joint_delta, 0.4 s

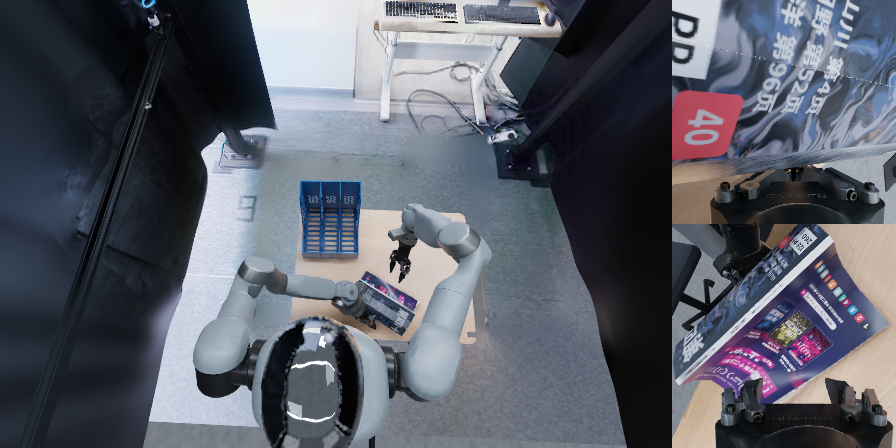R joints 9 66 -112 54 44 15 -71, 332 -263 103, -60 13 -79, 75 42 -51, 64. L joints 26 -82 80 -72 -128 26 -22, 126 -190 8, -34 -48 -81, -26 -78 57, 0. Camera 44 -26 1456, 35 2 -94, 5 -100 0

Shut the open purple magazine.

R520486500518575355445499
